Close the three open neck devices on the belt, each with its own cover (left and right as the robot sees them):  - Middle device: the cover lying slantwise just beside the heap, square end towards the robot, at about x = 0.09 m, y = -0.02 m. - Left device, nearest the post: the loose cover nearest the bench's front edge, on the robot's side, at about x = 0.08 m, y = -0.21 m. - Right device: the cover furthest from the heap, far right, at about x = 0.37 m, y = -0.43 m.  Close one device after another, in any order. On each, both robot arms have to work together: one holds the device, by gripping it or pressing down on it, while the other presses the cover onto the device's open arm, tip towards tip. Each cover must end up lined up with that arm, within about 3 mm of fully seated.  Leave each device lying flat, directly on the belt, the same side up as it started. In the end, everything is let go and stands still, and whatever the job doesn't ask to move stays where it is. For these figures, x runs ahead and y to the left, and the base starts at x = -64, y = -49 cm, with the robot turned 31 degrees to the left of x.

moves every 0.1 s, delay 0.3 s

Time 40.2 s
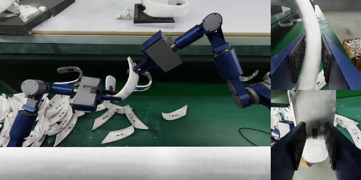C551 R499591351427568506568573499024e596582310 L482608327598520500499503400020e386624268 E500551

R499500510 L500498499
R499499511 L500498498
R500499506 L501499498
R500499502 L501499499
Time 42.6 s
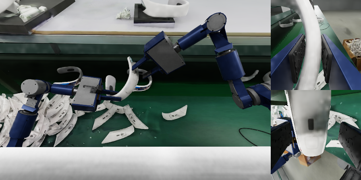C551 R503588348427568504568573499064e598582310 L482608328598520501500503400020e386624268 E500551

R527511485495511493500 L484522546493480510490
R522528480492516491500 L484522547492480511490
R520536477492518490500 L484521547492479511490
R519538477492519489500 L484521547493479511490
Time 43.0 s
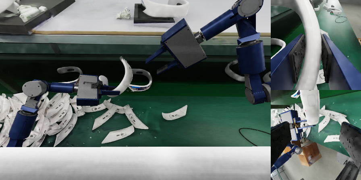C551 R517580345430571508571570491066e606579310 L477615343592533521524495403020e387624268 E500551

R519539476491518489500 L484522546493479511490
R519539475491518490500 L484521546493479511490
R519539476492518489500 L484521546493479510490
R519538478492518489500 L485523545493479510490
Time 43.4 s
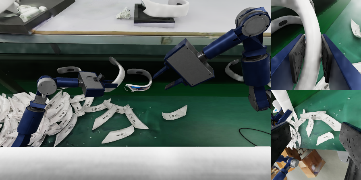C551 R526595335446583515574555461066e611584307 L470625363574551543554490417019e393623273 E500551

R519538488491519489500 L489526543495479509490
R519539495491519490500 L491528541497478509490
R519538502491519490500 L493529539498478508490
R519539506490519490500 L494529538498478508490
